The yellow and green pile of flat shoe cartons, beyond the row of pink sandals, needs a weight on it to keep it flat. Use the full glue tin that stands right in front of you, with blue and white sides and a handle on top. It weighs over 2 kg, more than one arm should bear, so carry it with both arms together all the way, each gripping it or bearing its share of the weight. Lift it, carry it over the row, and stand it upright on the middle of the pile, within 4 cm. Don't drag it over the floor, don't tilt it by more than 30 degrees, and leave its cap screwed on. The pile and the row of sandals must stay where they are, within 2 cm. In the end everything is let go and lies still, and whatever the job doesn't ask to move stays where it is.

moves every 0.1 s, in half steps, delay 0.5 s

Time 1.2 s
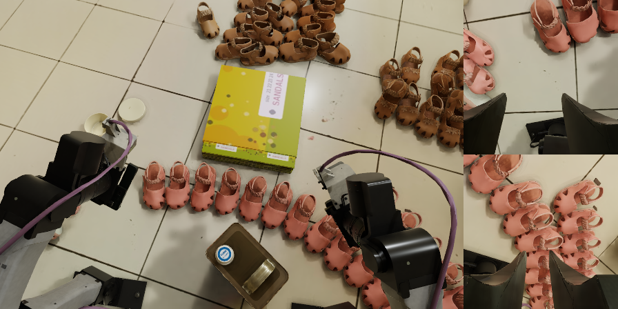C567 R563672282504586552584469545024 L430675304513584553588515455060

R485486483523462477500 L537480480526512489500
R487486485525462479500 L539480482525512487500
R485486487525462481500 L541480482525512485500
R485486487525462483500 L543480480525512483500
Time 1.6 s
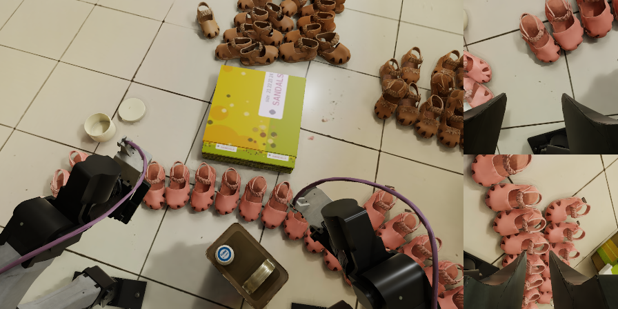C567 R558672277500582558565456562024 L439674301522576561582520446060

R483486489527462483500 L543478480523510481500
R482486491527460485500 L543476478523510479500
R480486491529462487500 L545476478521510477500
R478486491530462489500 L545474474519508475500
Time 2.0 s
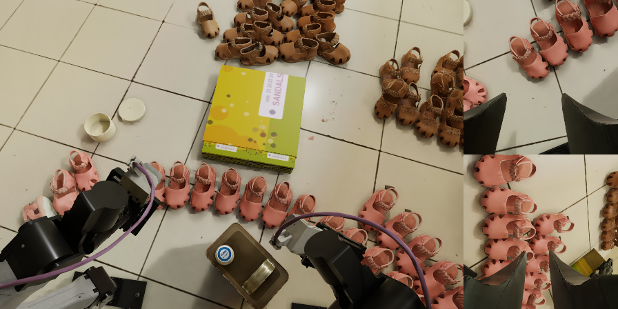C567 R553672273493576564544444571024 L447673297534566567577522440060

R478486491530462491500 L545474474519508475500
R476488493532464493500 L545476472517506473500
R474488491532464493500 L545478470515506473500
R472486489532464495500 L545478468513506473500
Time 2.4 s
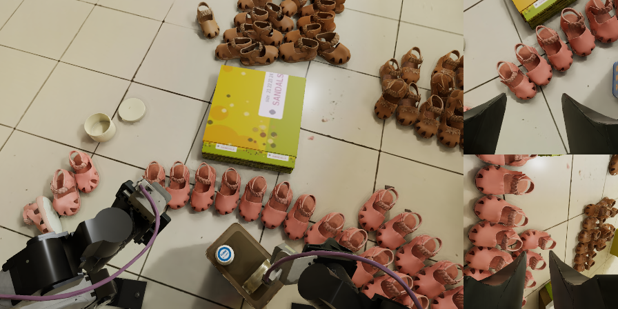C567 R547672270480569569521434572024 L457670294548552570572522434060

R467486487532464499500 L545478466513504473500
R465486485532464501500 L542482464511502472500
R465486482532464501500 L542486462509502472500
R463486478534466503500 L540492460507500474500
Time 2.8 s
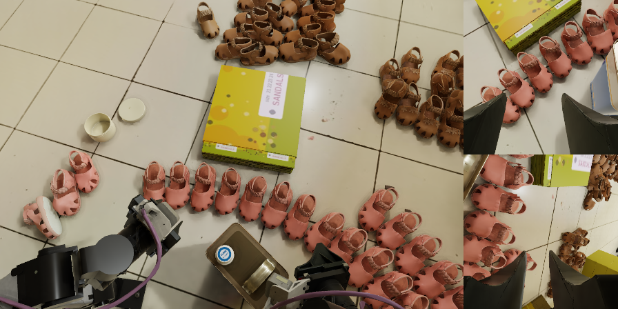C567 R541673267464561571501425566024 L468668288561538569569518429060

R461488476534466507500 L538494458507498474500
R465488474532470509500 L536504458505496478500
R471486473530474509500 L530512465505492482500
R479486479526482507500 L521514473503492488500
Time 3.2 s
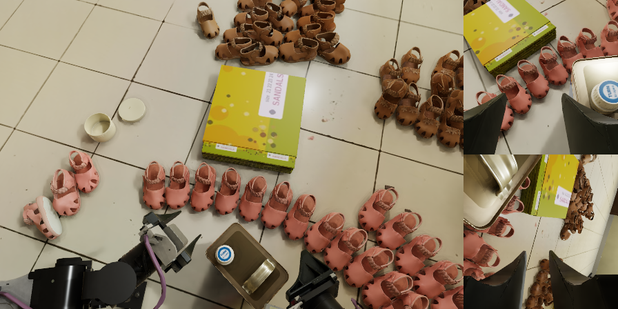C567 R533673263447552567486417553024 L479665281571523566566512425060

R485486485522488509500 L513518479504490494500
R489486488518492509500 L509518484504492496500
R494488490514494509500 L505510486504492492500
R496488492512496507500 L504510490504492496500
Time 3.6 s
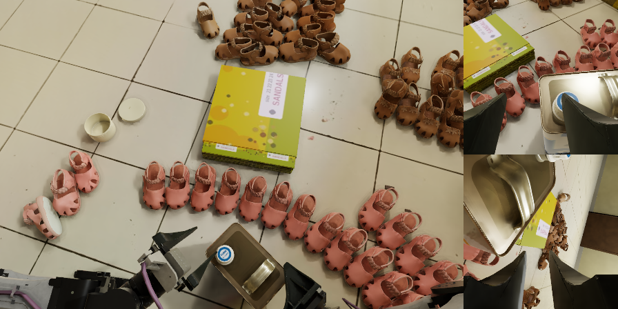C567 R524674255430541559478410537024 L487664272576509564565503424060

R500488496510498508500 L502510492504494498500
R500488496508498508500 L500508492
R500488496508498508500 L500508490
R498490494506498508500 L502508490502496498500
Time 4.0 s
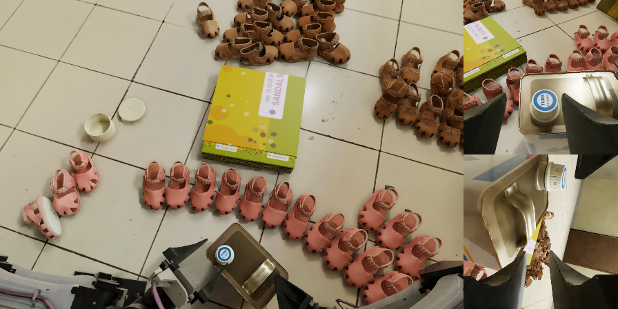C567 R520674251424534555478406527024 L491668268575505566566501425060

R500490496506498508500 L504508492
R504490502504500508500 L500506494
R506488506504502506500
R506488508502504506500
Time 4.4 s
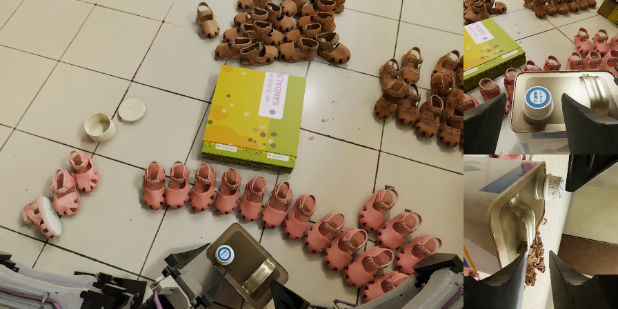C567 R518674249421531553478405522024 L492670267574503568568501426060

R506490506502504506500 L498496498
R506490506502504506500 L500496498
R506490506502504506500
R506490506500504506500
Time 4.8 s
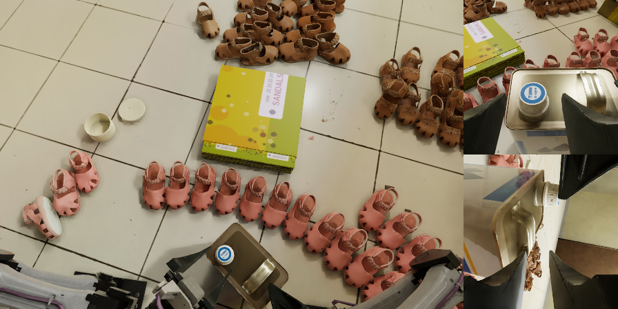C567 R517674248419529551478404520024 L492671266573503568568500427060

R504490506500504506500
R504490506500502506500
R504492506
R506492506
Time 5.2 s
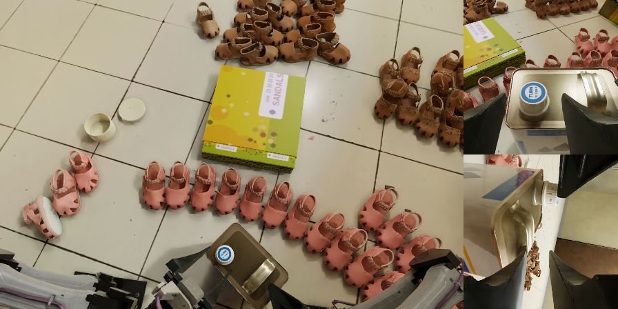C567 R518674248419529552479404520024 L492671266573502569569500427060

R506492504
R506492506
R506492506
R506492506
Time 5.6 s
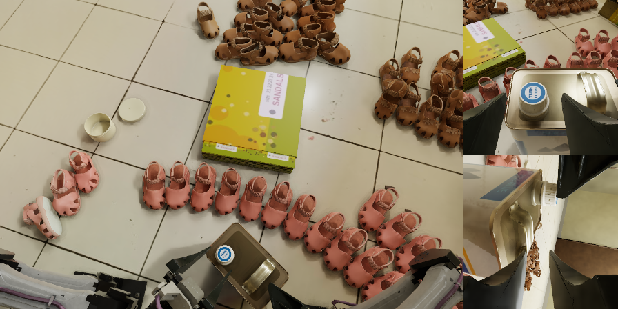C567 R517673248419528552479404519024 L492671266573502569569501427060

R506492506
R506492506
R506492506
R504492506
R504494504
R502496502
R502496502
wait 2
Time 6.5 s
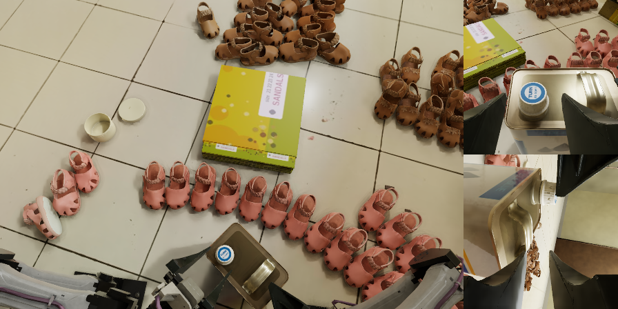C567 R518673248419527552480404520024 L492671266573502569569501427060

R500504502 L502500504
R500510504 L504500506
R500514506 L506502510
R498516506 L509504512
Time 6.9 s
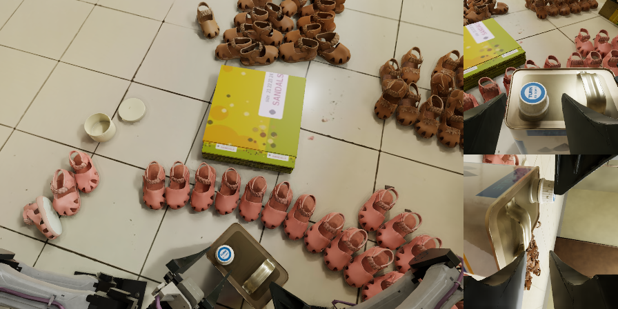C567 R518673248419527552481404519024 L492671266573502569569501427060

R496516506 L511504514
R494518506 L511506516
R490518506 L513510513
R486516507500496496500 L511510514
R484514505502494494500 L511514514
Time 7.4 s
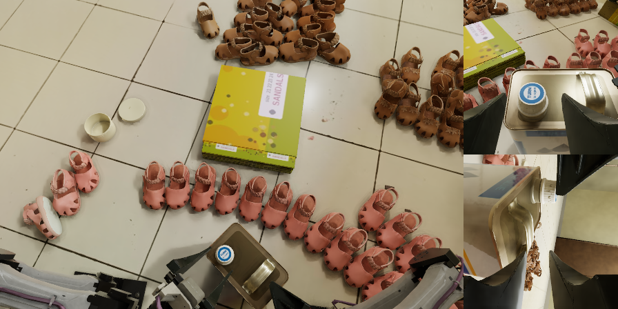C567 R518674249419525553483403520024 L493671266572502569569500428060

R484512505502494494500 L511518514
R482508505500492494500 L509522512
R482506507500492496500 L509524512
R480506505500492496500 L509524512
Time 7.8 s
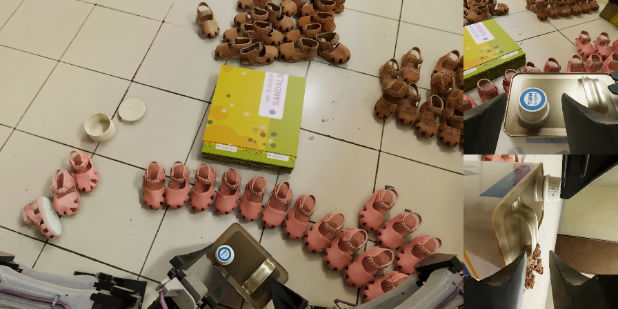C567 R518676251420525555484403520024 L494671267572501569569499428060

R478508503500490494500 L509524512
R478508503500490494500 L507524512
R476508503500490496500 L507524512
R474510503500490494500 L506524510
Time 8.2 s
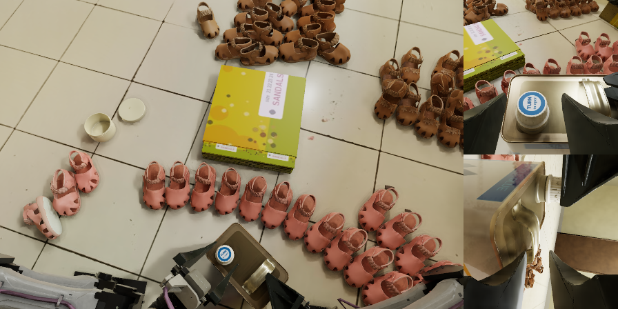C567 R516677253421525555484403520024 L495673269572501569569499428060

R478508499502492494500 L504522508
R482508495502492494500 L502518508
R486508493500492496500 L500512508
R488506495500494496500 L500510508
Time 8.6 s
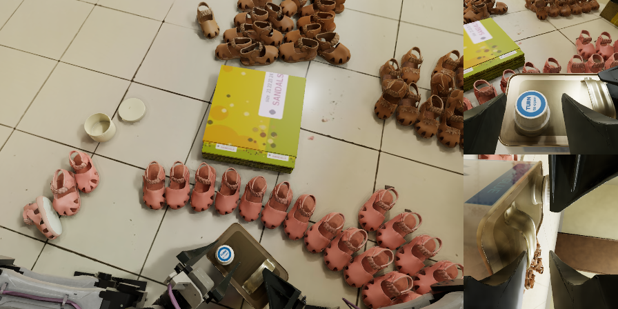C567 R515677255420525555484403521024 L496675270572501569569499428060

R490506494 L500510506
R492506496 L500510508
R492506496 L500510508
R492506496 L500510508
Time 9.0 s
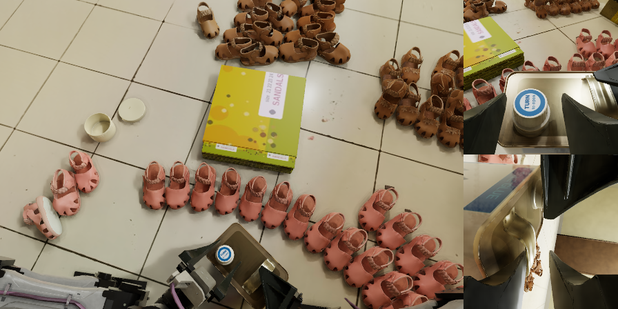C567 R513677256420526554482404520024 L497676270572501569569499428060

R490506496 L500510506
R490506496 L500510506
R492506496 L500508504
R494506498 L500508504
R494504498 L500508504
R494506498 L500506504
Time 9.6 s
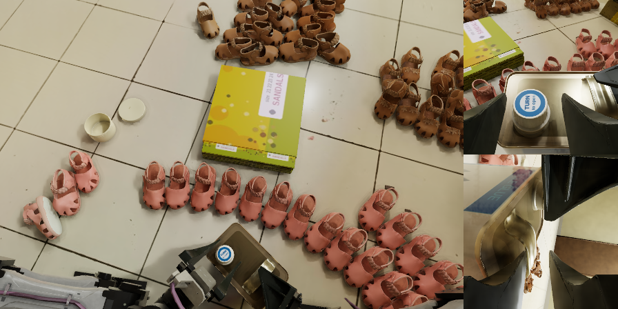C567 R513677256420526553482404520024 L497677270572502569569500428060

R494506498
R494506498
R494506498
R494506498
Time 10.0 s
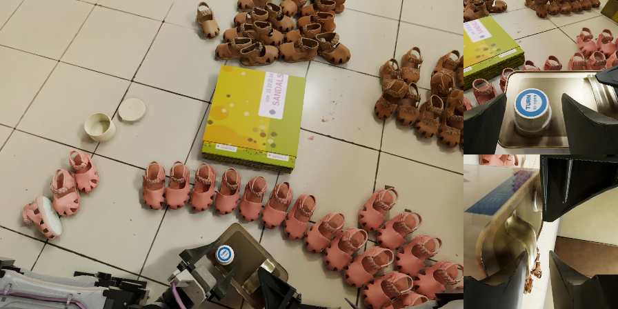C567 R513677256419526553482404519024 L497677271572502569569500428060

R494506496
R494506496
R496504498
R496504498
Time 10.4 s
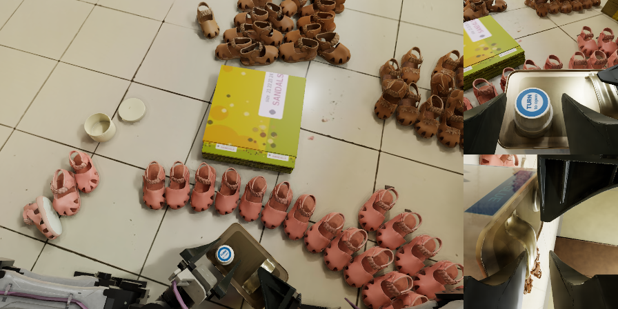C567 R513677256419526553482404519024 L497678271573502569569500427060

R498504498
R498504498
R498504498
R498504498
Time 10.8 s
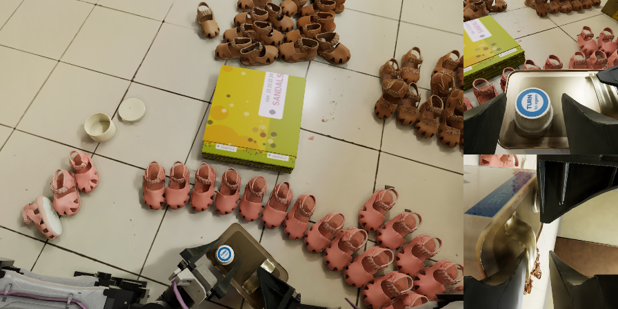C567 R512677256419526553481404519024 L497678271573502569569500427060

R498506498498500500476 L500498500500500500460
R498510496498498500476 L500498500500500500460
R500498498500500502490 L500498500500500500460
R500498498500498502491 L502500498500500500462
R500498498498500502490 L502500498500500500462
L502500498500500500462
hold
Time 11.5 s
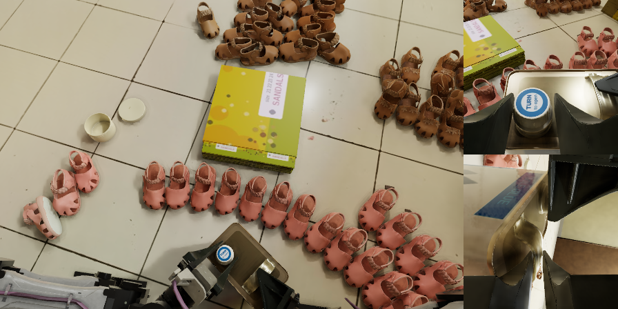C567 R512679256420528553480404519010 L497678271572502569569500428039

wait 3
R502490502500502504505 L500482500500500494490
R504482504500502506500 L498466500497500488490
R506472506502504508500 L498450500497500482490
R508464506502504510500 L496434500495500476490
R508466506502504510500 L496434502495500476490
R508466506502504510500 L496436500495500476490
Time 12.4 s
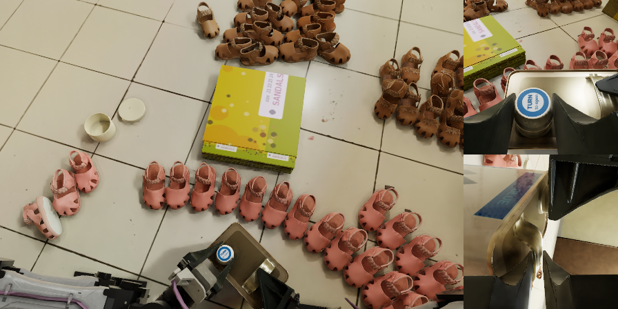C567 R512679256420527553480404519010 L497678271572502569569500428039

R508466506502504510500 L496434500495500476490
R508466506502504510500 L496436500495500476490
R508466506502504510500 L496434502495500476490
R508466506502504510500 L496434502495500476490
R508466506502504510500 L496434500495500476490
R508468506502504510500 L496434500495500476490
R508468506502504510500 L496434500497500476490
R508470506502504508500 L496436502497500478490
R508470506502504508500 L496436502497500478490
R508470506502504508500 L496436500497500478490
R508468508502504508500 L496434502495500478490
R508468508502504508500 L496436502497500478490
R506466506502504508500 L492412502495500472490
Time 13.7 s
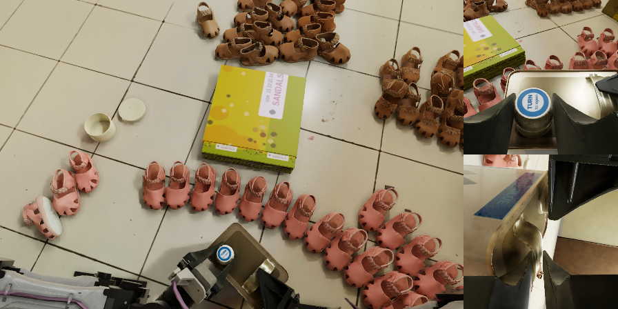C567 R512679255420527553480404520010 L497678271572502569569500428039

R506462506502502506500 L490396502495498468490
R506462506502502506500 L490392502495498466490
R506448506502502506500 L488370503494498464490
R506434506502502508500 L484350503494500462490
R506436506502502508500 L486350503494500462490
R504434506504502510500 L482348503494500462490
R504434506504502508500 L480348505494500462490
R504440506504502508500 L480354505494500462490
R504448506504502508500 L480364505494500460490
R504460504504502508500 L482374503494500462490
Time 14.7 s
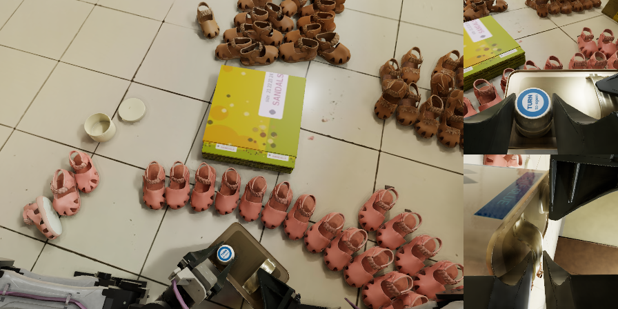C567 R512676255420529553479404521011 L497675271572502569569500428039

R506460504504502508500 L482376503494500462490
R506460506504502508500 L482376503494500462490
R506460506504500508500 L482376503494500462490
R506460506504500508500 L482376503494500462490
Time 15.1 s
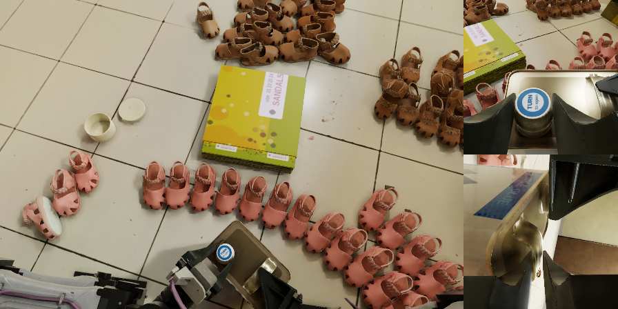C567 R512673256420528553480404521011 L497671271572503569569500428039

R504460504504500508500 L482376503494500462490
R504462504504500508500 L482380503494500462490
R504468504502500506500 L482388503494500464490
R504476504 L482400503493500466490
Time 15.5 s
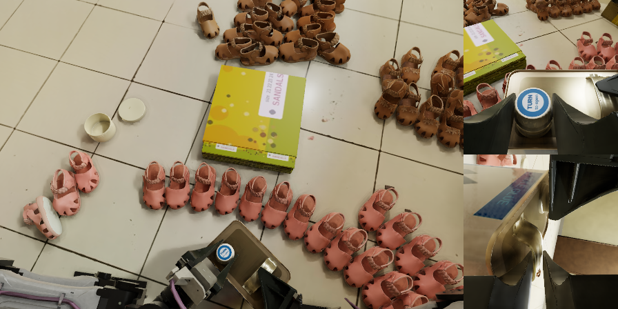C567 R512673256420528554480404521011 L497671271572503569569500428039

R506482504 L484406503493500466490
R506484504 L486408503493500466490
R506484504 L484408503493498468490
R506484504 L484408503493498468490
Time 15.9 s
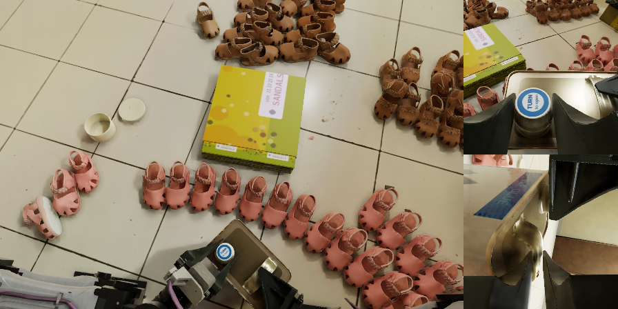C567 R512670256420526553482404520010 L497668271572501569569500428039

R506484504 L484408503493498466490
R506484504 L486408503493500466490
R506484504 L486408503493500468490
R506484502 L486408503491500468490
R504484502 L486408503491500466490
R506484504 L484408503493498466490
R506486504 L484410503493498466490
R506486504 L484410503493498466490
R506486504 L486412503491500468490
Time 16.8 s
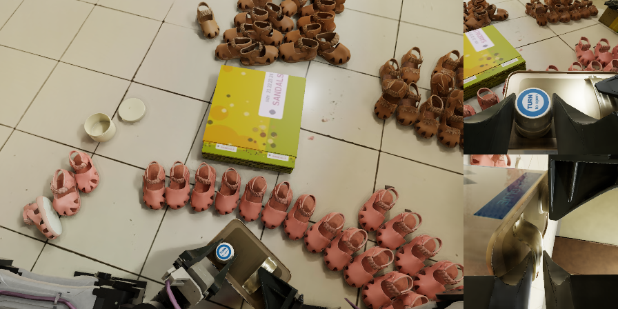C567 R512669256420526553482404519010 L497668271573501569569500427039

R506488504 L486412503491500468490
R506488504 L486412503491500468490
R506488506 L486412503491500466490
R506488506 L484412503491498466490
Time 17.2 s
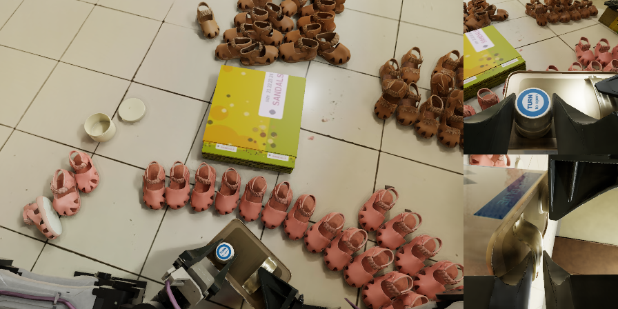C567 R512669256419526553482404519010 L497667271573500569569500427039

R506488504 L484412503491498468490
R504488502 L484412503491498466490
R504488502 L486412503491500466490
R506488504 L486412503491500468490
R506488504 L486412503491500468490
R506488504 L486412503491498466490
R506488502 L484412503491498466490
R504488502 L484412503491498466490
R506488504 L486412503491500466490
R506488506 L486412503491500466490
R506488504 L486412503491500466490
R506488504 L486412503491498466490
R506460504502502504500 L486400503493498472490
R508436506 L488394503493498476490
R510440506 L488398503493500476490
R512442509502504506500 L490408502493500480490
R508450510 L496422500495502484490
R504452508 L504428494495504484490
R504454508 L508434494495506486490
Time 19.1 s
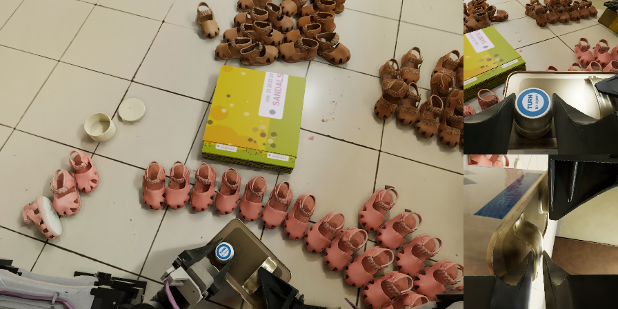C567 R512665255419526553482404519010 L497664271573500569569500427039

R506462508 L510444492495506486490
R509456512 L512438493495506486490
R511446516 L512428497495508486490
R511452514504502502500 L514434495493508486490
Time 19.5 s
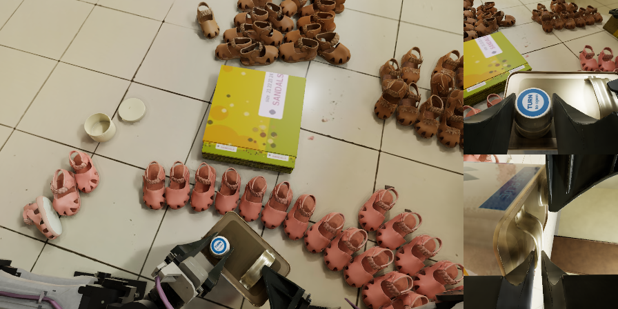C567 R513658256419524553484403520007 L494657273570500572572500430039

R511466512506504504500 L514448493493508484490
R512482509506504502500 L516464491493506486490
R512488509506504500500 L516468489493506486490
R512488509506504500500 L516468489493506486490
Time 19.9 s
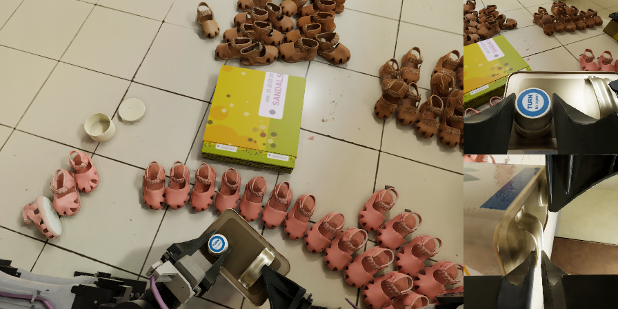C567 R512653256419525553484404521007 L494652274570500572572500430039

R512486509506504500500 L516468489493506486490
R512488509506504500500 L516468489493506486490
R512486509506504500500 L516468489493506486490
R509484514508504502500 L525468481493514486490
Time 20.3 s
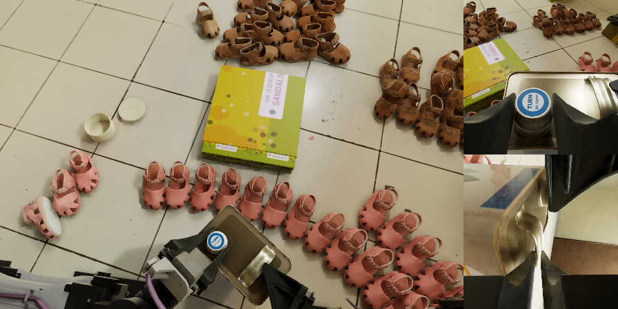C567 R512650256418524552485403521006 L493649274570500571571500430039

R507484518510504502500 L535466472493520486490
R507484516508504502500 L533470473493520486490
R503488514510502500500 L538472464493526486490
R501490512510502500500 L544476456493530488490
R499490514510502500500 L548474452491534488490
R499494512510500498500 L552478448492536490490
R497498514510500498500 L558480443492540490490
R495496514512500497500 L561480437491542488490
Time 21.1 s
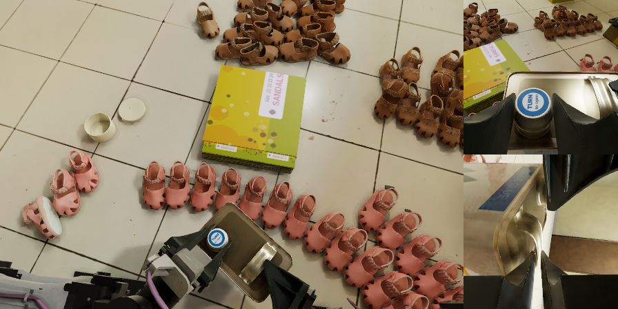C567 R513649258419522554487403519006 L494648275569499572572499431039

R495500512512500495500 L561484435491544488490
R494504508512498495500 L561488433492544490490
R494506508510498496500 L563490435492544490490
R494508506510498494500 L561490435492544490490
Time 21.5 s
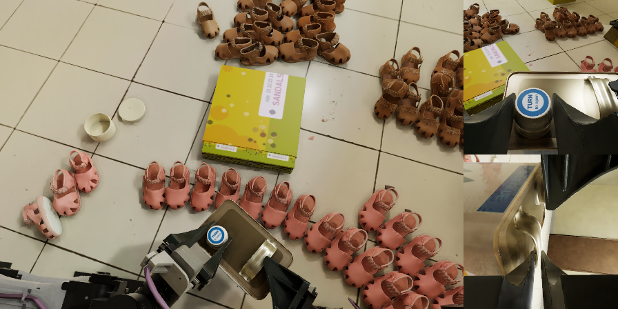C567 R513646259419519555489402518006 L494646276569499572572499431039

R494508504508500494500 L559492433492544490490
R492510504508498494500 L559494431492542492490
R492512504508498494500 L557494433494542492490
R492512504508498494500 L557494433494542492490
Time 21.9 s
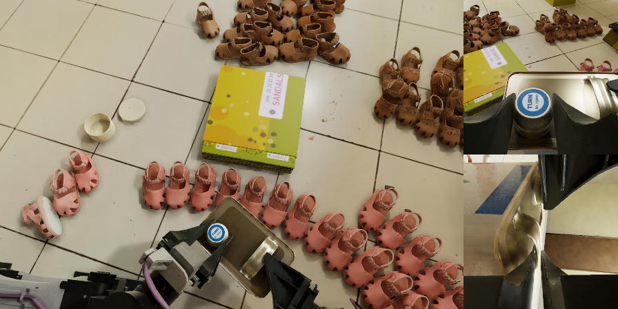C567 R513645260418516556491402515006 L494644277569499572572498431039

R494512502506498494500 L557494433494542492490
R494512502506498494500 L557494433494542490490
R494510502506498494500 L557494433494542490490
R493504512506498496490 L552496454494538492490
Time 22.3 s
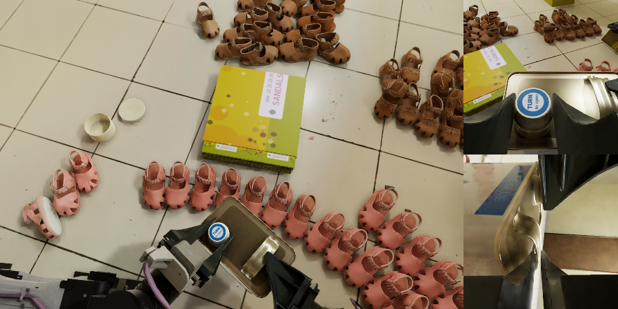C567 R513644261419515556492401515006 L494644277569499572572498431039

R495496520504496500494 L547496472496532494490
R496488536504494502494 L544494498496528494490
R498482546504492504495 L537492518498524494490
R500478556508492504495 L537490530498522494490
R503476560510492504495 L534486537500520494490
